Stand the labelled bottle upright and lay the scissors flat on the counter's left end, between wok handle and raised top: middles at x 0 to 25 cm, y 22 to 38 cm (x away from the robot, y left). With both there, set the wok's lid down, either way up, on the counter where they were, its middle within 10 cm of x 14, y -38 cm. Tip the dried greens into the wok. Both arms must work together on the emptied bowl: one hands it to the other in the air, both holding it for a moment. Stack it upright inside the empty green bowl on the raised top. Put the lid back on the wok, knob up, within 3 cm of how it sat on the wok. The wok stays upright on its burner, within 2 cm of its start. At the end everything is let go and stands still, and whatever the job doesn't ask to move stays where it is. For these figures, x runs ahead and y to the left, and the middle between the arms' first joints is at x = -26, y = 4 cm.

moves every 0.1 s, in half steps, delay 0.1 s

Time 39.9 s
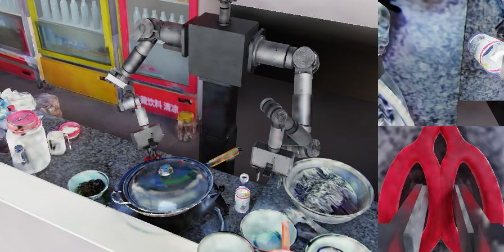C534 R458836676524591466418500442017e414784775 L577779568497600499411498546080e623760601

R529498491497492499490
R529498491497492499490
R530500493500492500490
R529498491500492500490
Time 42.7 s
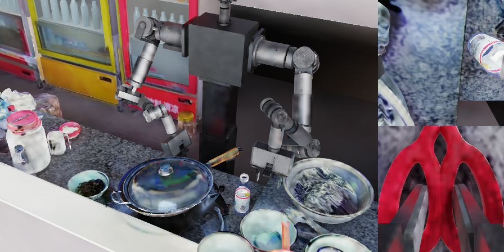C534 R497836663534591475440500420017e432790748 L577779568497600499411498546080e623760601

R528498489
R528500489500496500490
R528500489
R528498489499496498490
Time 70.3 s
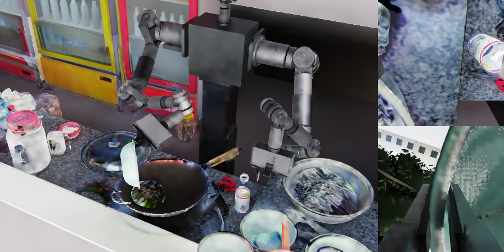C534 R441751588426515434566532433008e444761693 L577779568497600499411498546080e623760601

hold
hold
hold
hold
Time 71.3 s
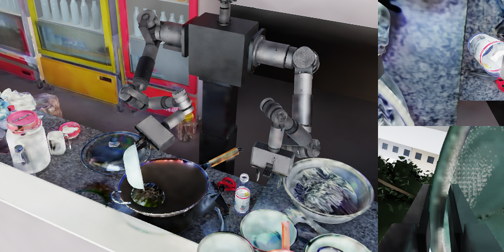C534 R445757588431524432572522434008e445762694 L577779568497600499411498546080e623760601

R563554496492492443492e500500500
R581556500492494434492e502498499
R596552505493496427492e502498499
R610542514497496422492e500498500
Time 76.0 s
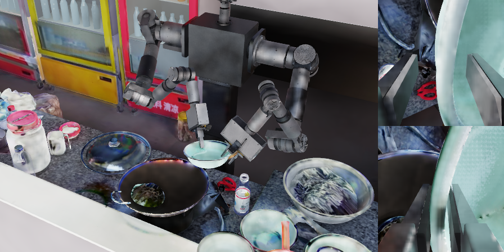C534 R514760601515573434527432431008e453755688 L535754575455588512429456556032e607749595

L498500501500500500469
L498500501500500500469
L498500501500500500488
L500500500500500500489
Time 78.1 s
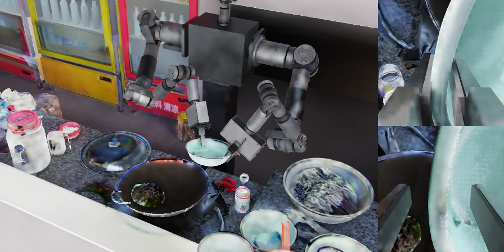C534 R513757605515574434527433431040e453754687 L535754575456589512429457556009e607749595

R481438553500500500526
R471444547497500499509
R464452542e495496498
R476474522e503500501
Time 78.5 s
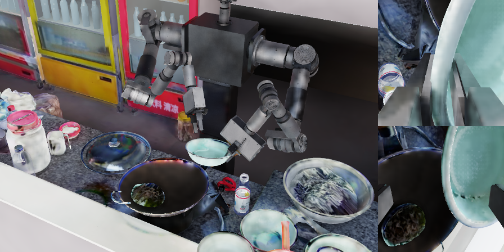C534 R508746615516574434527433431066e452752686 L535754575456589512429457556009e607749595

R497492506
hold
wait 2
L522516465504484498492e514508501
L588554385511444492492e553520506
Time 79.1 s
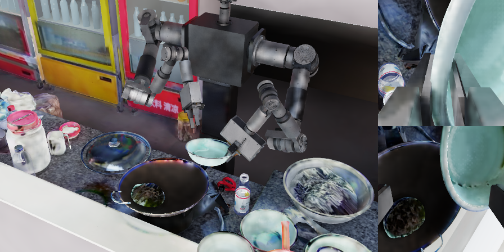C534 R507744616516573433527432432066e451752686 L536754573455588511427456553009e611750595

L683602312518406483492e594532511
L762628299521388475492e616534517
L673580392512434484492e572518511
L660564430510448485492e561514513
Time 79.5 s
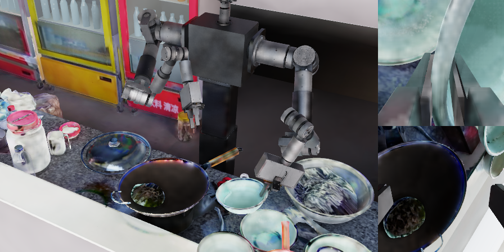C534 R507744616516573433527432432066e451752686 L575775539465594495407465493009e624754597

L651556440509450486492e551510511
L593532471505472493492e533506507
L519508497
hold
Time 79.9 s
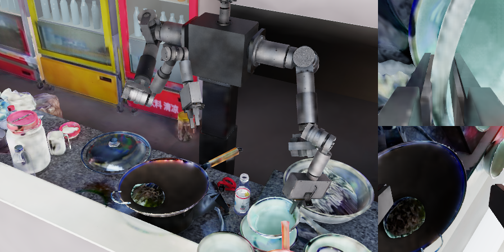C534 R507744616516573433527432432066e451752686 L594781532472596492409471472009e632756599

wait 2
L500512500
L497522499
L497528499
L498530501
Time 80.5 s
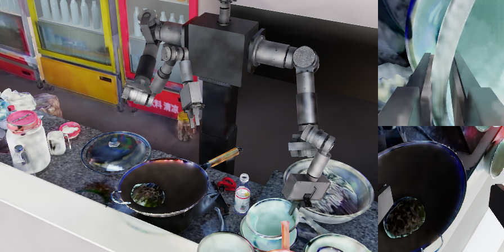C534 R507744616516573433527432432066e451752686 L593784531471595491409470472009e632757600

L496530502
L496530502
L498530501
L498530501
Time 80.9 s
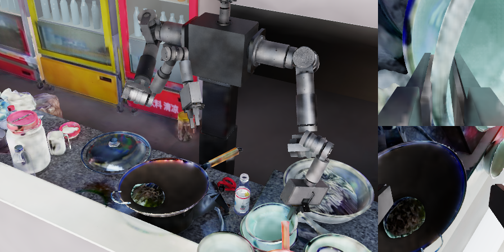C534 R507744616516573433527432432066e451752686 L593789531471595491409470472009e632760602

L496528502
L496524502
L498514501500500500540
L500504500500500500540
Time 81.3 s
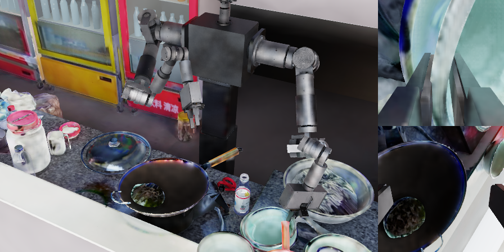C534 R507744616516573433527432432066e451752686 L592794531471595491409470472022e632762603

L500502500500500500529
L500500500500500500506
hold
hold
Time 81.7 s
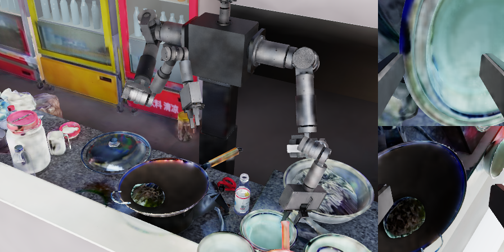C534 R507744616516573433527432432066e451752686 L592794531471595491409470472051e632762603

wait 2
L508474502
L516448505
L519424519
L521410534
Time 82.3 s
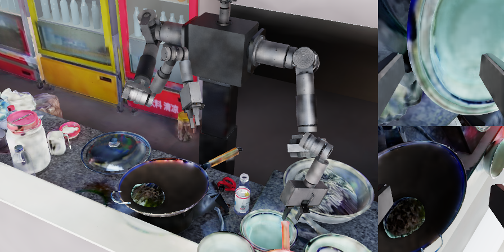C534 R507744616516573433527432432066e451752686 L594789534471596492409471472051e633760602

L516416539
L514426538
L507458521
L502486504
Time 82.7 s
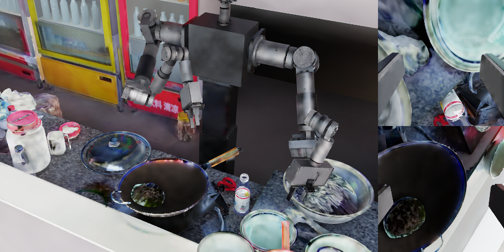C534 R507744616516573433527432432066e451752686 L597772541471595492409470472051e632758600

hold
hold
R494504501504502498500e499502503
R480514501507504492500e496512509
R461526503512506484500e489528522
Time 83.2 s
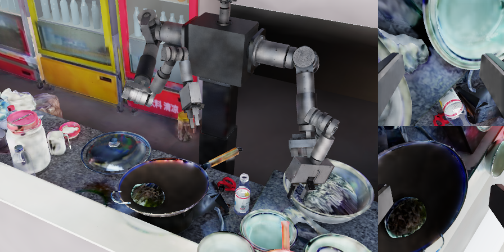C534 R506745616516574434526433431066e451753687 L597772541471595492409470472051e632757600

R437542509519510476500e484542534
R417558515525516471500e480554547
R399576522527520465500e477564560
R384588533528522463500e474572575
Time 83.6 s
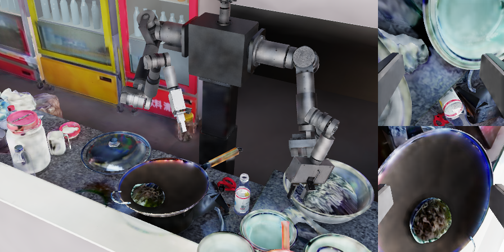C534 R493754618525579443508440420066e448761694 L597772541471595492409470472051e632757600

R368604550530526459500e472574588
R357614567530528459500e472574601
R349622587529532462500e472570613
R346624607528534463500e472564622
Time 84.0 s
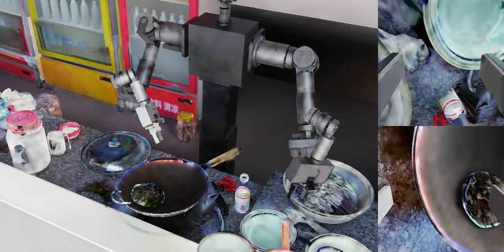C534 R462777631541579454474462411066e442777716 L597772541471595492409470472051e632757600

R345624626525536466500e474556630
R349616642523538472500e476546633
R358604655522536477500e476536633
R368590661519534481500e477524630
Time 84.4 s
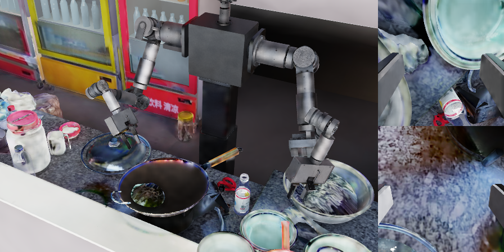C534 R431799659546577455446484417066e437787741 L597772541471595492409470472051e632757600

R379574660518532486500e479514622
R393556652513528491500e482506611
R411540636511524494500e484500597
R431528614510520497500e486496580
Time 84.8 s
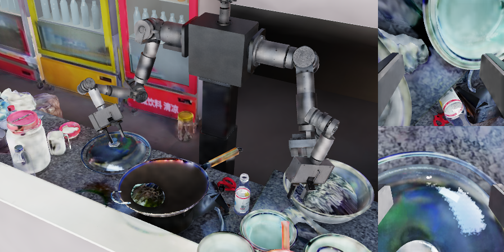C534 R409811689543577453430496429066e433789762 L597772541471595492409470472051e632757600

R450516585508514498500e490494558
R471508552504508500500e493496533
R488504520e496498514
R497502504
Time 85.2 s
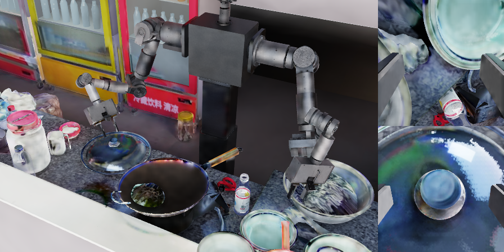C534 R402813700541578453425499434066e432789771 L597772541471595492409470472051e632757600

hold
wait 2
R503510496
R506520494
R507514496
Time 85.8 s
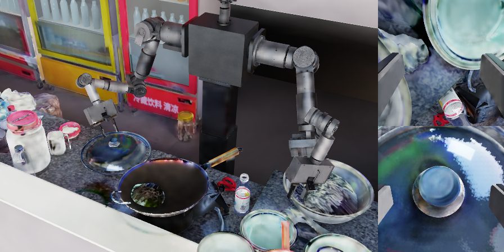C534 R402815700540579453425499434066e432789772 L597772541471595492409470472051e632757600

R507512496
R505516493
R508516494
R508514494
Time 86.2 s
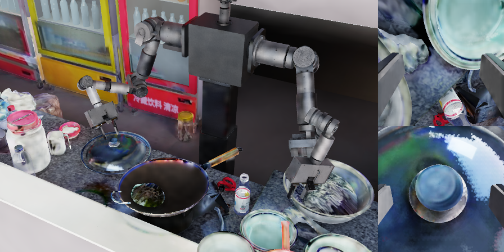C534 R403818699540579453425499434066e434789772 L597772541471595492409470472051e632757600

R506514494
R506512494
R505510497
R505510497
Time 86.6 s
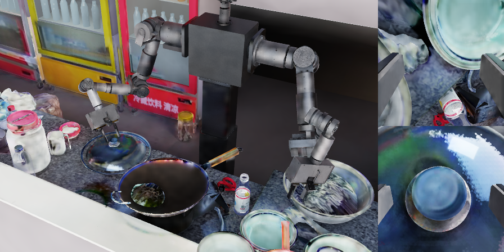C534 R404820698540578453425499434066e435789772 L597772541471595492409470472051e632757600

R504510495
R504510495
R504508498
R504506498
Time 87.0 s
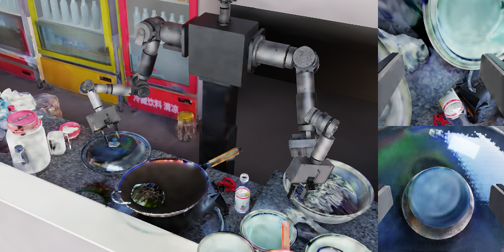C534 R404822697540578453425499434066e436790772 L597772541471595492409470472051e632757600

R504504498
R502502499500500500460
R500500500500500500460
R500500500500500500473
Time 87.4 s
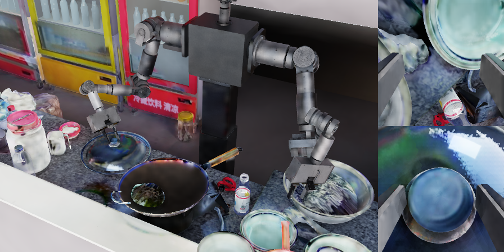C534 R405823697540578453425499434039e437790772 L597772541471595492409470472051e632757600

R500500500500500500481
R500500500500500500481
R500500500500500500481
R500494500
R500490500
R500484500
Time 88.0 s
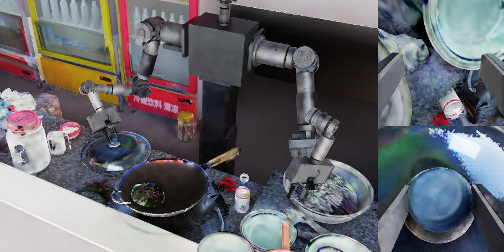C534 R405823697540579453425499434039e437790772 L597772541471595492409470472051e632757600

R500480500
R499488498
R499496498
hold
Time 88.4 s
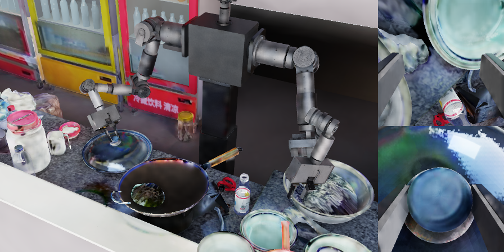C534 R406821697541579454425500434039e436790771 L597772541471595492409470472051e632757600

hold
R499470498
R498442496500504500490
R502420474500516500490
R510408454500524500490
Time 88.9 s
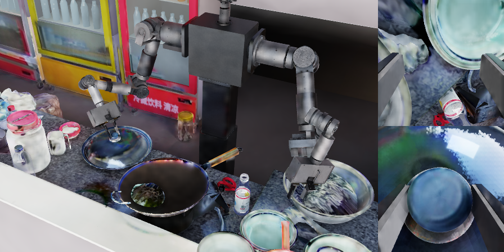C534 R406813697540579453423501436039e435789768 L597772541471595492409470472051e632757600

R515408435497526499490
R515414426497526499490
R518418420497524499490e488492427
R521420416497524499490e485488429
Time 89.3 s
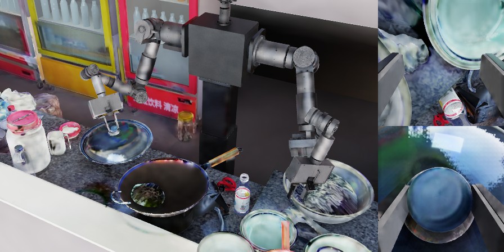C534 R409793682530578446410504456039e434788752 L597772541471595492409470472051e632757600

R522424418500524500490
R523424415500526500490
R524426410498526501490
R526426409497524499490e492470418
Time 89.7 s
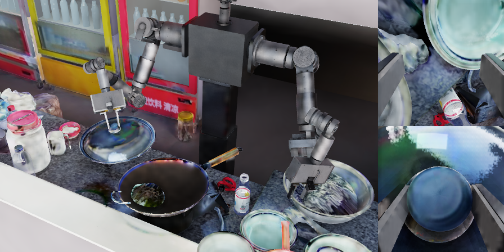C534 R413779666519579442403505475039e433784735 L597772541471595492409470472051e632757600

R527426411497522499490e487466421
R524430413498522501490
R525430412499524498490
R529430410499524498490
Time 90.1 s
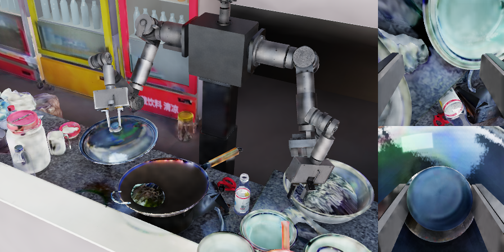C534 R417767650510579440401507492039e433778720 L597772541471595492409470472051e632757600

R529434414497522499490
R527438420497520499490
R517464455500510500490e500470462
R509484486e492490489
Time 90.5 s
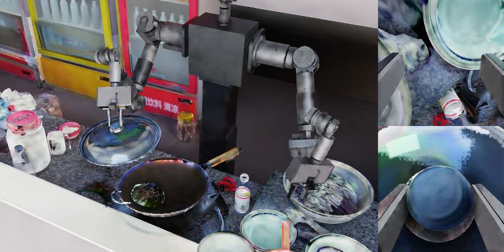C534 R424755633502579439401508507039e436769705 L597772541471595492409470472051e632757600

hold
hold
hold
R509498484e505498497
R540496443498500496490e515492485
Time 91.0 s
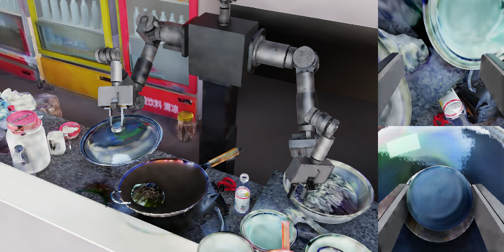C534 R423755633501579439401508508039e436768704 L597772541471595492409470472051e632757600

R580496396495500496490e528482472
R620498363496500497490e537474460
R652506351496502497490e544464454
R667514354496502500490e545460453
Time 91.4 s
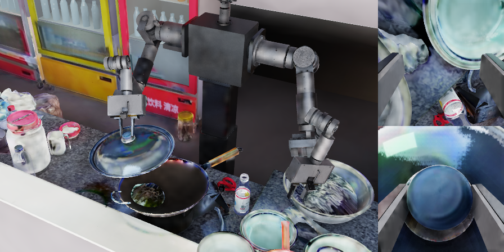C534 R445755606502577436401512512039e442763697 L597772541471595492409470472051e632757600

R663524372494502506490e544460456
R642528397493502508490e539464463
R608528426495502507490e531470472
R563516457496502505490e520480482
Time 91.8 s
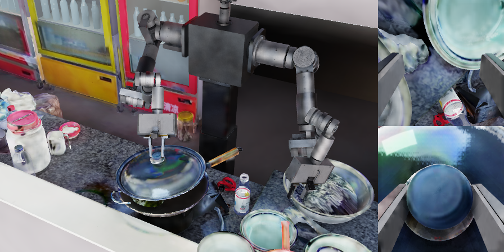C534 R471761585498575434401510514039e449757690 L597772541471595492409470472051e632757600

R526504484e508492494
R507502496
hold
hold
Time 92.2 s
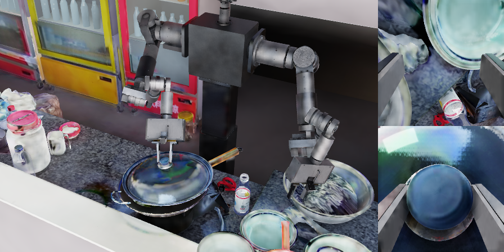C534 R476762581497574433401508514039e451756689 L597772541471595492409470472051e632757600

hold
R500510500
R500522500
R501520502
R499522503
R498526501
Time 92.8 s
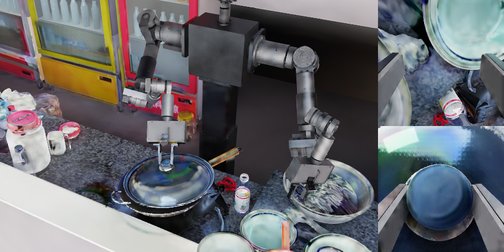C534 R478766581497574432401508513039e451757690 L597772541471595492409470472051e632757600

R498520501
R500518500e486504503
R500522500e484504504
R496514500501500502527
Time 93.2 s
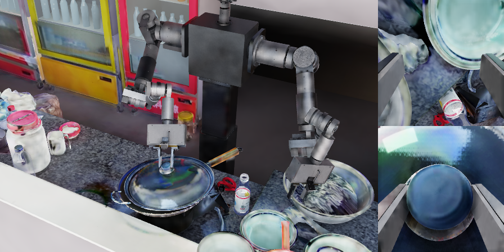C534 R478770581497574432401509514039e450759691 L597772541471595492409470472051e632757600

R498506501500500500527
R500502500500500500515
hold
hold
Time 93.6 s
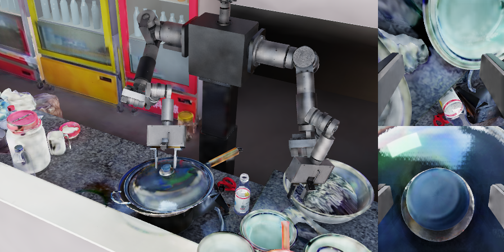C534 R477770581497573432401509514065e449758691 L597772541471595492409470472051e632757600

hold
R498474513
R499448523
R492430545
R485424569
R481432567
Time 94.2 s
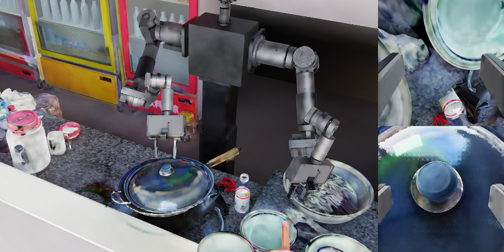C534 R476758591497574433401508514065e448757690 L597772541471595492409470472051e632757600

R485444556
R491470530
R497490506
hold
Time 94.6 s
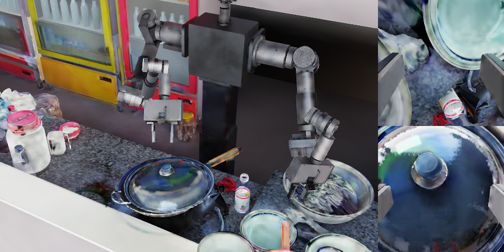C534 R474751598497574432401508513065e446756690 L597772541471595492409470472051e632757600

hold
hold
hold
hold
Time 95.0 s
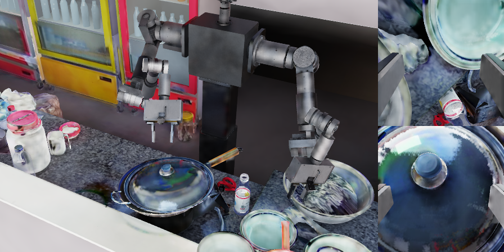C534 R474751598497574432401508514065e446756690 L597772541471595492409470472051e632757600

hold
hold
hold
hold
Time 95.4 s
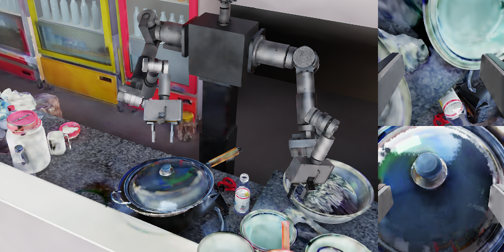C534 R474751598497574432401508514065e446756690 L597772541471595492409470472051e632757600

hold
hold
hold
hold
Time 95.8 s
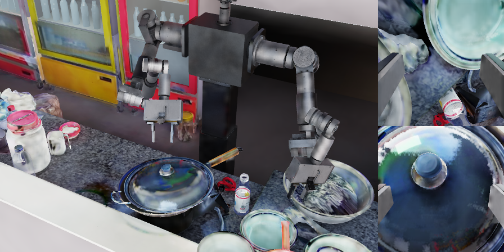C534 R474751598497574432401508514065e446756690 L597772541471595492409470472051e632757600

done
